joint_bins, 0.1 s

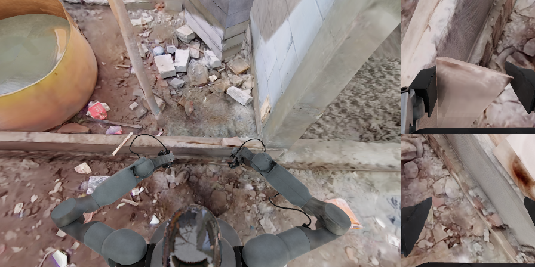R joints 0 24 -47 105 50 -43 -17, 507 -201 356, 40 36 -84, 80 -59 13, 92. L joints 14 -28 38 -109 -29 41 17, 502 167 331, 49 -32 -81, -85 -40 -35, 64. Camera 70 -11 1577, 43 0 -90, 3 -100 1

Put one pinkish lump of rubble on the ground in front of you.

143 137 118 116 112 129 104 255 116 124 146 130 116 128 118 63
